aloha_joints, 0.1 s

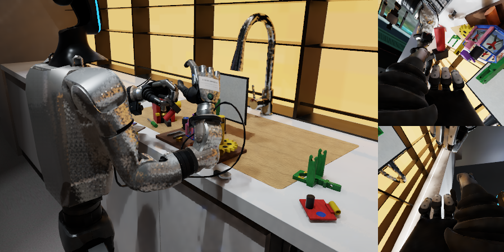R joints -21 -5 -14 13 -8 -68 17, 262 -63 243, 2 99 17, -35 16 -92, 33, tips -7 -72 142, -6 -120 144, 3 -82 91, 19 -84 92, 32 -91 85. L joints -47 67 -66 -16 -9 -26 21, 252 -17 163, -25 -92 -31, 74 -38 55, 7, tips 0 92 134, 0 114 136, 6 89 85, 19 95 84, 32 100 78. Camera -221 -670 378, 60 73 -33, 77 -64 0
[-0.827, 1.162, -1.159, -0.274, -0.163, -0.450, 0.365, 0.08, 0.000, 0.092, 0.134, 0.000, 0.114, 0.136, 0.006, 0.089, 0.085, 0.019, 0.095, 0.084, 0.032, 0.100, 0.078, -0.363, -0.094, -0.239, 0.229, -0.141, -1.194, 0.297, 0.41, -0.007, -0.072, 0.142, -0.006, -0.120, 0.144, 0.003, -0.082, 0.091, 0.019, -0.084, 0.092, 0.032, -0.091, 0.085]

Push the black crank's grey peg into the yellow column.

[-0.778, 1.117, -1.155, -0.252, -0.262, -0.498, 0.410, 0.00, 0.000, 0.091, 0.134, 0.000, 0.114, 0.136, 0.006, 0.089, 0.085, 0.019, 0.095, 0.084, 0.032, 0.100, 0.078, -0.363, -0.094, -0.239, 0.229, -0.141, -1.194, 0.297, 0.38, -0.007, -0.072, 0.142, -0.006, -0.120, 0.144, 0.003, -0.082, 0.091, 0.019, -0.084, 0.092, 0.032, -0.091, 0.085]
